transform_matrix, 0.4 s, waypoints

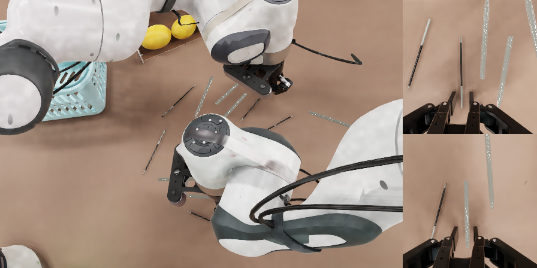R 207 60 22, -1 -2 -100, 100 -3 -1, 28. L 498 -24 14, 2 2 -100, 58 81 3, 28. Camera 7 -2 851, 39 14 -91, 8 -99 -12
right matrix: 0.025 1.000 -0.010 0.207 0.999 -0.025 -0.022 0.060 -0.022 -0.009 -1.000 0.022; gripper: 0.028
left matrix: -0.815 0.579 0.020 0.498 0.579 0.815 0.017 -0.024 -0.007 0.026 -1.000 0.014; gripper: 0.028

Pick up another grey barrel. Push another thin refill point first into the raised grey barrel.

right matrix: 0.026 1.000 -0.002 0.209 1.000 -0.026 -0.002 0.066 -0.002 -0.002 -1.000 0.015; gripper: 0.029
left matrix: -0.813 0.582 0.001 0.496 0.582 0.813 0.006 -0.025 0.002 0.006 -1.000 0.013; gripper: 0.027
